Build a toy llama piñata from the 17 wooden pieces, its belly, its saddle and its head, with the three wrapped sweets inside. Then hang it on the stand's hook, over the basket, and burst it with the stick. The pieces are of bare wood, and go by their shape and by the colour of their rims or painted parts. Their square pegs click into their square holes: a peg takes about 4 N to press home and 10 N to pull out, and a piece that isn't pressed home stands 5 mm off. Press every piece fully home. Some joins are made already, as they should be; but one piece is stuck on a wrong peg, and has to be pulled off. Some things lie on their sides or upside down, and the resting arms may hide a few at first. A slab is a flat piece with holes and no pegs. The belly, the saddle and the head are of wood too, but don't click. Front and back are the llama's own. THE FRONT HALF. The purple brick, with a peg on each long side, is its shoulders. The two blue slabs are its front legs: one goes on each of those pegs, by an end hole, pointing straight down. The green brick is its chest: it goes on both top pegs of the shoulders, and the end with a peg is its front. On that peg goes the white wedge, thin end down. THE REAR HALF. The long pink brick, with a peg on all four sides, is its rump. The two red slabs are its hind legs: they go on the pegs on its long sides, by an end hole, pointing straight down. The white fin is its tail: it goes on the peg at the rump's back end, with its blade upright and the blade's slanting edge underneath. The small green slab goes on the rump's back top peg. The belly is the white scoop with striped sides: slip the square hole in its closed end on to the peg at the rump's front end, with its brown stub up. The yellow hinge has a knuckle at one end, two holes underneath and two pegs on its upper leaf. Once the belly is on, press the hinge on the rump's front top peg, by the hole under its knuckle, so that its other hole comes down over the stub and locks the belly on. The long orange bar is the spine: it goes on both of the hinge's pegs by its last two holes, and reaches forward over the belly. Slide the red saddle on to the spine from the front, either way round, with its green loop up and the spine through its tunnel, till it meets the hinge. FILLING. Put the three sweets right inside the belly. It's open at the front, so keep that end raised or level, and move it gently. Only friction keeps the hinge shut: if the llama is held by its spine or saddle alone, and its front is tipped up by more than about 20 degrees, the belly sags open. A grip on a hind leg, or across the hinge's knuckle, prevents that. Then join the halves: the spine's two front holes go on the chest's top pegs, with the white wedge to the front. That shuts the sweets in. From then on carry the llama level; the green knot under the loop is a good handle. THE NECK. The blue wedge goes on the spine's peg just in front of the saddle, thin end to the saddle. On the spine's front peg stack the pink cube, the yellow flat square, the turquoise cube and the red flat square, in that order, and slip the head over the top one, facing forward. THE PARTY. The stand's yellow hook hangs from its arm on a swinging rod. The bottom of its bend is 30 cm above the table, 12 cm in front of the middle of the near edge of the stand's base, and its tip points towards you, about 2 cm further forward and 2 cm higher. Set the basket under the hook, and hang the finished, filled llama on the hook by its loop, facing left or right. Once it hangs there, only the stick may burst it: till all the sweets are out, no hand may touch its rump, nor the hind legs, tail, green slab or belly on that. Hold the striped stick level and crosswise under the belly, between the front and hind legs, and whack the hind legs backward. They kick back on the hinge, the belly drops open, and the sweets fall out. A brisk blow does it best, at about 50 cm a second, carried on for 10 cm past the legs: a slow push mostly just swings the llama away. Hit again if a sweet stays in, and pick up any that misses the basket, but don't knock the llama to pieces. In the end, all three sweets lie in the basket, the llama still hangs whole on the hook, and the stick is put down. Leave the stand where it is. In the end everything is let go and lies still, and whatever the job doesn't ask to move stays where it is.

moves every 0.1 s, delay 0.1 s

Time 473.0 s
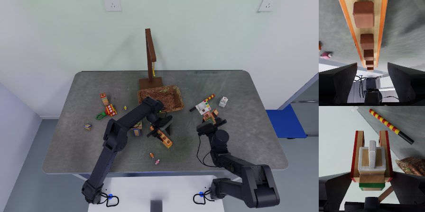C556 R566697362498514599429570489063 L510722342547572450575497566050

L498497496496499500500
L498497495496499500500
L498497495496499500500
L498497495496499500500
L497497495496499501500
L497497495496499501500
L497497496497499501500
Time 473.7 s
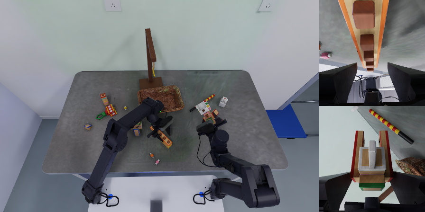C556 R566697362498514599429570489063 L510722342548572449575497567050

L498498497497499500500
L498498497497500500500
L498498497
L498498497
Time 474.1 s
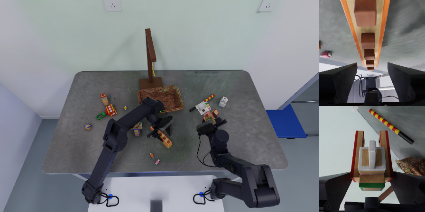C556 R566697362498514599429570489063 L510721341548572449574497567050

L497500497497499501500
L497500497497499501500
L498500497497499501500
L498500498
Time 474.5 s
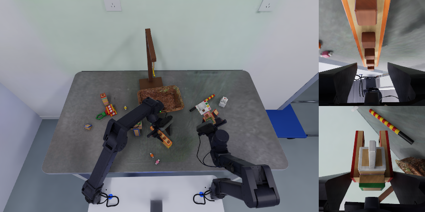C556 R566697362498514599429570489063 L510721341548572449574498567050

L498500498
L498500497
L498500497
L501503495
L503506493
L503506492
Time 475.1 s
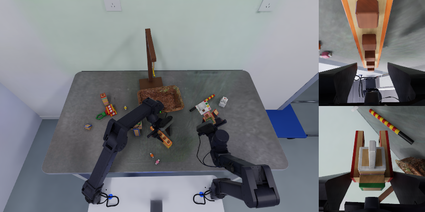C556 R566697362498514599429570489063 L510722341548572449574498567050

L503505493
L503503494
L503503494
L502502494
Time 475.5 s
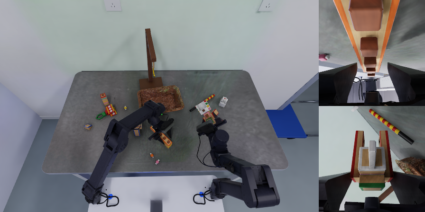C556 R566697362498514599429570489063 L512725339547572449574499567050

L501501495
L501501495
L500500496498500500460
L500499497498500500460
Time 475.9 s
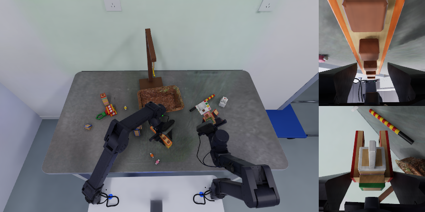C556 R566697362498514599429570489063 L513726338547572449574498567043

L499499497498500500464
L499498498498500500470
L499498498498500500470
L498499497498500500469
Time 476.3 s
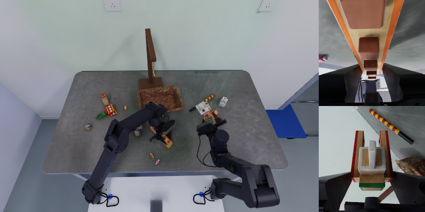C556 R566697362498514599429570489063 L513726338548572449574498567031

L498499497
L498499497
L498499497
L498499497
L498499497
L498499497
L499499497
L499498498
L499499498
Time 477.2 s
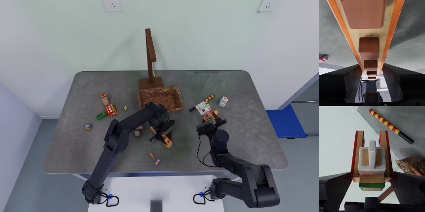C556 R566697362498514599429570489063 L513726338547572449574498567031

L499499498
hold
hold
hold
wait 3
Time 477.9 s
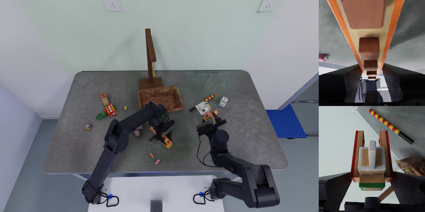C556 R566697362498514599429570489063 L513726337547571448574499567031

hold
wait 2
L500487499
L500475498500500501490
L498472490503500507490
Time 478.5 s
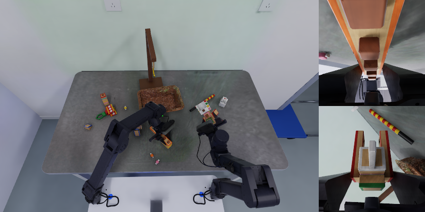C556 R566697362498514599429570489063 L513724337547571447574500567031

L496477481506499513490
L494488476508499518490
L492495477510498519490
L489498481512496519490
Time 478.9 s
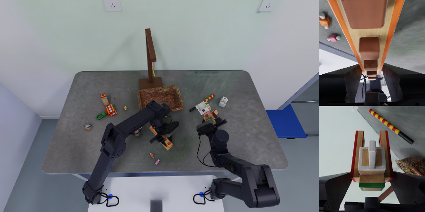C556 R566697362498514599429570489063 L512715329536580452574506567031

L488497485513495518490
L488494487515494516490
L488494488516493515490
L488492491517493513490
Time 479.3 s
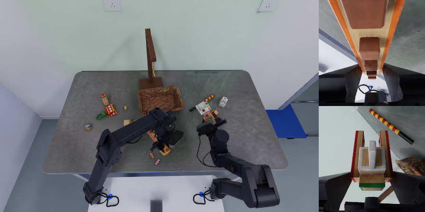C556 R566697362498514599429570489063 L508713321519592466570512571031

L487491493518492512490
R487494499500495500490 L486490495519491510490
R475488498501490501490 L487489496520491508490
R466485496502486502490 L489489498519492505490
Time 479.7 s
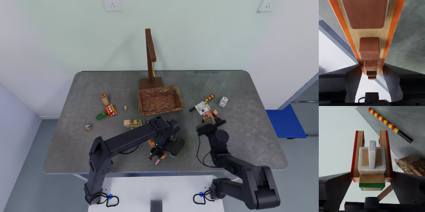C556 R564696362495513599430570487063 L503709315506599486563507578031

R464485494502486503490 L490489501517492504490
R466487494501487503490 L492490503515493503490
R467485492501487503490 L493489503515493501490
R467484489501486503490 L492488502516493500490
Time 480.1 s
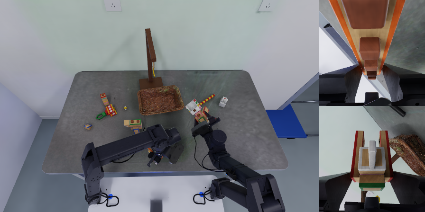C556 R552690359477509597431568477063 L499705312500600504557497582031

R467485488501486503490 L493487503516493500490
R466487487501486502490 L494487504516493499490
R465487487501486502490 L493487504517492498490
R468487488501487502490 L493486504516493497490
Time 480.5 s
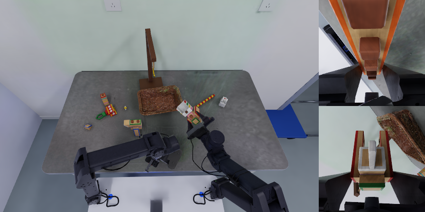C556 R540684354460506591434567466063 L495701310498598519552484584031

R468488488501487503490 L494485505516493496490
R465489488501486503490 L494484506517492495490
R467490489501486503490 L494484506516493495490
R467492490502486503490 L495483506515493494490
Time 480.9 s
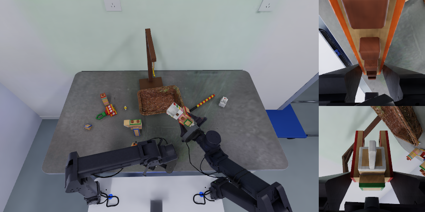C556 R526680348442503581439565454063 L491695309499593537545468583031

R464492490502486503490 L494483506516493493490
R465492491502487503490 L495483506516493493490
R465495492502487503490 L495482506515493492490
R463498492502487503490 L495482506515493491490
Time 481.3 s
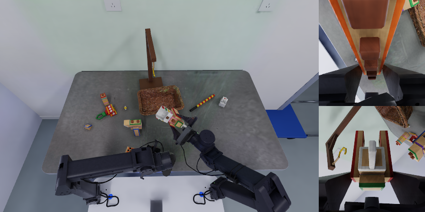C556 R515679345430500571445564446063 L489692308501588548539456581031

R462500491502486503490 L495482506515494491490
R463502491502487503490 L492487512514494491490
R463505491502488503490 L488491517513494491490
R463507490502488503490 L486492520512495492490
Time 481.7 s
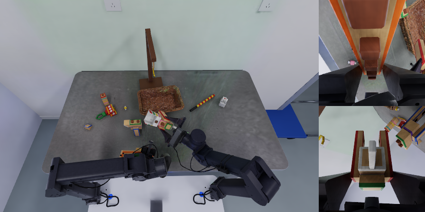C556 R501681341419498558454563438063 L484688308504581559532443576031

R477503494502493503490 L493492515510496493490
R479504492502493503490 L500492510507498496490
R474509490502491503490 L503492507506499497490
R468515486501488502490 L503492506505499497490
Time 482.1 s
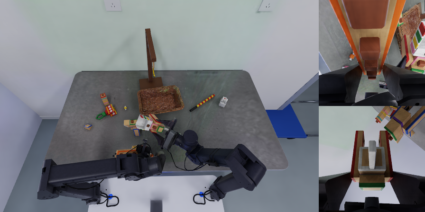C556 R491685338413495549459563434063 L481688311506577563527438574031

R479508490501492502490 L503492506505498497490
R481508489501493502490 L503492506505498497490
R479512486501493502490 L502493506505498497490
R477517483500491501490 L502493506505498497490
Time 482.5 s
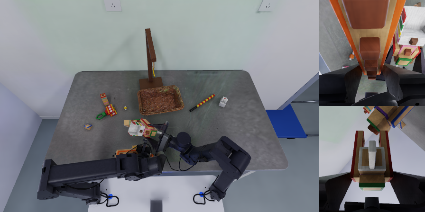C556 R483690334408493538466563430063 L481688311506577563527438573031

R482512487501493502490 L503492506505498497490
R488507488501494502490 L503492506505498497490
R492506487500495501490 L502492506505498497490
R494506487500496501490 L503492506505498497490
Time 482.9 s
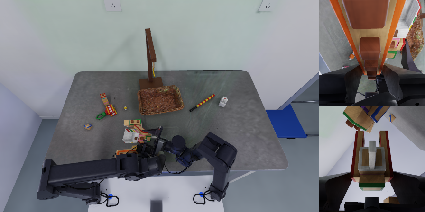C556 R477695329405491529472563428063 L481688311506577563527438573031

R495507489500497500490 L503492506505498497490
R496506491500497500490 L503492506505498497490
R497505492 L503492506505498497490
R497506492499498499490 L502492506505498497490
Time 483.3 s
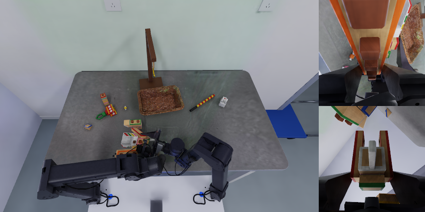C556 R475696325404490525474563427063 L481688311506577564527437573031

R497506493499498499490 L502494505504499498490
R497507493 L502496503
R499506495 L501497502
R500504498 L501497502
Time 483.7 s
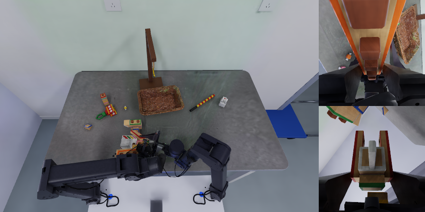C556 R474697322403490523476563427063 L481687312506575566526435572031

R500503500 L501497502
R500503500 L501497502
R500503500 L501497502
R500503500 L501497502
R500503500 L501498502
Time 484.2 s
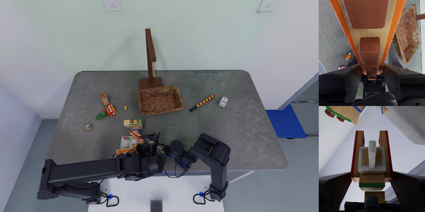C556 R474697322403490523476563426063 L481687312506575566526435571031

R500503500
R500503500
R500502500
R500502500
R500502500
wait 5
L502501500
L505503501500498500490
L505504501
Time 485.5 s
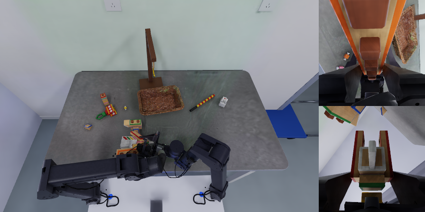C556 R474698322403490523476563426063 L482687313507574567525434571031

L501504501
L499503502
L498502502
L499502500
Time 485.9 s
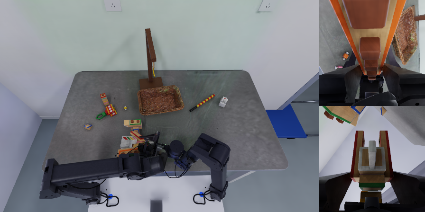C556 R474698322403490523476563426063 L482687313506574567523434571031

L499502499
L499502499
L500502499
hold
L500502499
hold
L500502499
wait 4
L499501499
L499502499
hold
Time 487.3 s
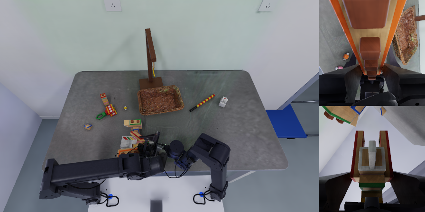C556 R474698322403491523476563426063 L482688313505574567524434571031

hold
L499500500
L498500501
L498501502
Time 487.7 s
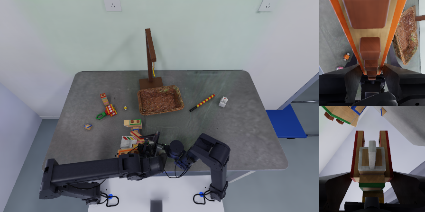C556 R474698322403491524476563426063 L482688313506574567524434571031

L498501502
L498501502
L498501502
L498501502
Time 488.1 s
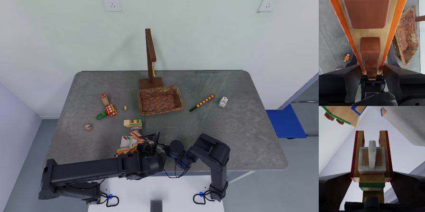C556 R474698322403491524476563426063 L481689314506574567524434571031

L498501502
L498501502
L498501502
L498501501
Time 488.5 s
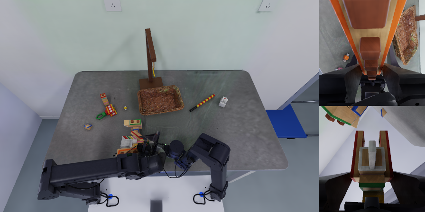C556 R474698323403491524476563426063 L481689314507574567524434571031

L497501501
L497501501
L497501501
L498501501
L497501501
L498501501
L498501501
L498501501
L497501501
L498501501
L500500500500500500490
L502499499
L502499499
L502499500
L502499501
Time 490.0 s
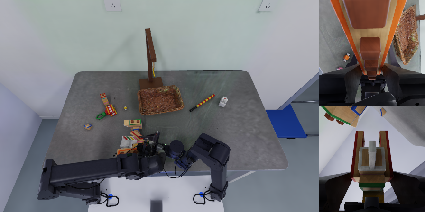C556 R474698322403491524476563426063 L481689314506574567524434571031

L502499501
L502499501
L502499502
L502499502
L501500502
L500500502
L499501502
L499501502
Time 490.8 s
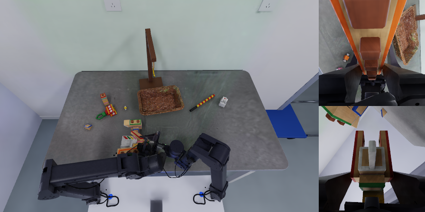C556 R474698323403491524476563426063 L481689314507574567525434571031

L499501503
L499501503
L499501502
L499501502
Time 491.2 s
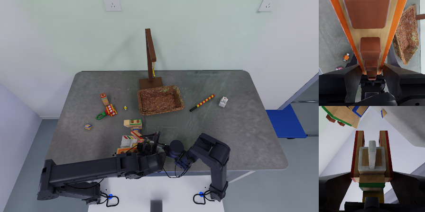C556 R474698323403491525475563426063 L481689314507574566524434571031

L498501502
L499501502
L499500502
L499501502
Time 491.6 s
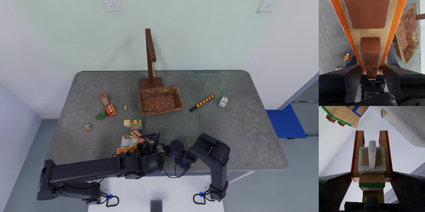C556 R474698323403491525475563426063 L481689314508574567524434571031

L498500502
L499500502
L499501502
L498501502
L499500502
L499501502
L499500501
L500500501
L501500501
L501499502
L501499502
L501499503
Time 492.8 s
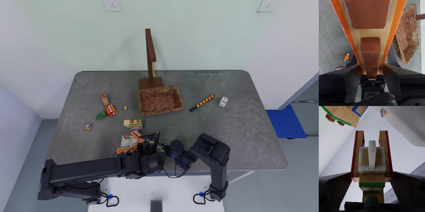C556 R474698323403491524476563426063 L481689314507574566525434571031

L501499503
L501499503
L501500504
L501500504
L500500504
L499501504
L499501503
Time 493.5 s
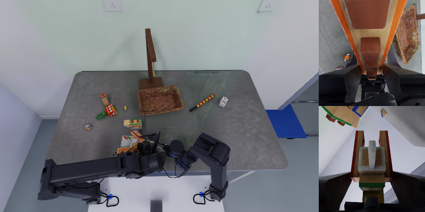C556 R474698323403491524476563426063 L482689314507575566525435571031

L498501503
L498501503
L498501503
L498501504
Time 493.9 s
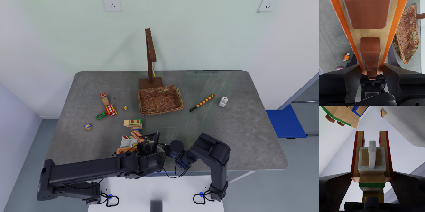C556 R474698323403491524476563426063 L481689314508575566525434571031

L498501504
L498500503
L499500503
L499500503
L498500503
L498500503
L498500503
L498500503
L498500503
L498500503
L500499501
L502498499
L503497498
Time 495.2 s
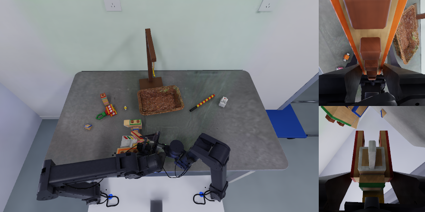C556 R474698323403491524476563426063 L481689314508575566525434571031

L504498498501500500490
R500502501 L504499499
R500503502 L504499500
R500503502 L504499500
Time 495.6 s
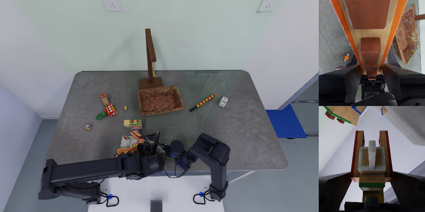C556 R474698322403490523476563426063 L482689314506574567526434571031

R500503502 L504499500
R500503502 L504499500
R500503502 L504499500
R500503502 L504499500
R500502502 L504499500
R500502502 L503499500
R500502501 L503499499
R500502501 L503499499
R500502502 L503499500
R500502502 L503499500
R500502502 L503499499
R500502501 L503499500
R500502501 L503499499
R500502502 L503499499
R500502502 L503499500
R500502501 L505497497
R500502501 L507496495
R500502502 L508495494
R500504502 L505498497499500496490
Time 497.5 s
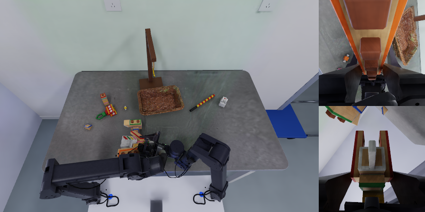C556 R474697322403489523476563427063 L482688314504573568526434570031

R500506503 L503501500499501496490
R500506503 L503502502499501496490
R500505503 L503502501499501497490
R500504502 L503501500
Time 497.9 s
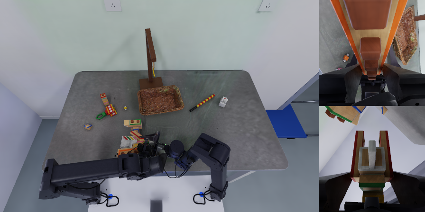C556 R474697322403490523476563426063 L482688314505573568525433570031

R500503502 L504500500
R500503502 L504500500
R500503502 L504500500
R500503502 L503500500
R500503502 L503500500
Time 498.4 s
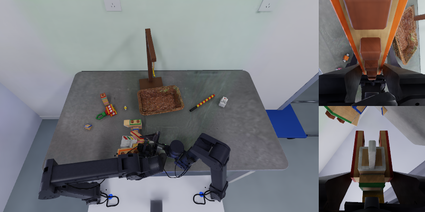C556 R474697322403490523476563426063 L482688314506573568525433570031

R500503501 L503500499
R500503501 L503499499
R500502501 L503499499
R500502501 L503499499
R500502501 L503499499
R500502501 L503499499
R500502501 L503499499
R500502501 L503500499
R500502501 L503500499
R500502501 L503500500
R500502501 L505498498
R500502501 L507497495
R500502501 L507496494
R501502502 L506497495
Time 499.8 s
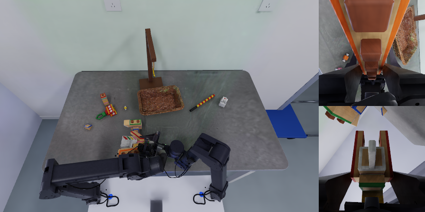C556 R474698322403490523476563426063 L482688314506573568525433570031

R501502502 L502499499499500498490
R505504511499504499490 L490503503500499503490
R506504514498506499490 L488504502500500505490
R506504514498506499490 L488503501500500505490
